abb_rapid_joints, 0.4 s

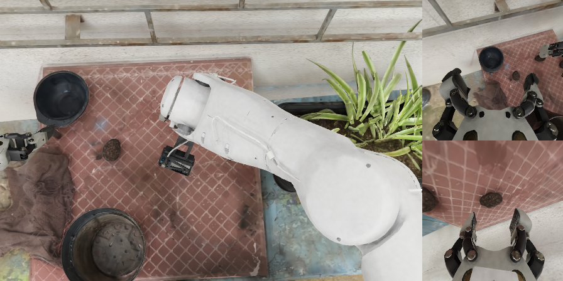R joints 4 -101 -47 -47 -84 -40 -9, 515 56 69, 24 14 -96, 32 92 21, 77. L joints 87 -75 -111 -117 58 -25 -64, 461 348 230, 79 -21 -58, -25 -97 1, 120. Camera 222 1 935, 26 -1 -97, -2 -100 0
T_ROB_R: MoveAbsJ [4.1,-101.3,-47.2,-47.4,-84.0,-40.2,-9.1], vmax, fine, tool0;
T_ROB_R: g_MoveTo 77.4;
T_ROB_L: MoveAbsJ [87.1,-75.2,-111.5,-116.5,57.5,-24.5,-63.8], vmax, fine, tool0;
T_ROB_L: g_MoveTo 120.2;

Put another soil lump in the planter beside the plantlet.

T_ROB_R: MoveAbsJ [3.8,-101.5,-47.3,-47.1,-84.1,-40.0,-9.2], vmax, fine, tool0;
T_ROB_R: g_MoveTo 78.2;
